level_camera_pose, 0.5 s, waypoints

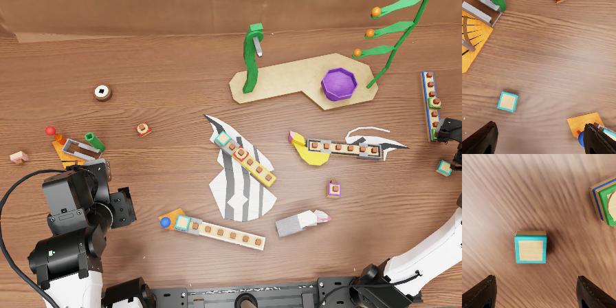R 569 813 288, 1 100 1, 50 -1 86, 57. L -249 705 158, -7 86 50, 98 -4 19, 61. Camera 888, 0 94 34, 100 0 0
R642703322501600501550499586057 L438676289493586550598496519061

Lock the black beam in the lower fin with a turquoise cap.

R641707321499600499552501586056 L438676289494586550598496519060
